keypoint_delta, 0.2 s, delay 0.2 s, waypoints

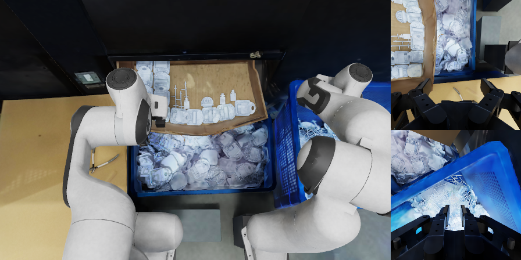R 497 1023 475, 4 99 11, 51 -12 85, 20. L -168 867 324, 1 100 -1, 1 -1 -100, 85. Camera 1622, -1 94 35, 100 1 0

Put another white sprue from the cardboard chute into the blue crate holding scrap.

R365479487498501497480499514
